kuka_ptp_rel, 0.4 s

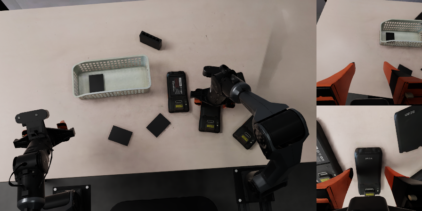R joints 19 107 -54 1 43 27, 284 -200 33, -2 0 -100, -20 -98 0, 81. L joints 4 51 -28 -2 39 3, 222 318 167, 57 6 -82, 10 -100 0, 71. Camera 2 17 1105, 26 -3 -96, -10 -99 0

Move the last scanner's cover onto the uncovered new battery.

R: PTP_REL {A1 0.08, A2 -0.13, A3 0.15, A4 0.00, A5 -0.01, A6 0.07}
R: GRIP(79.4)
L: GRIP(72.3)
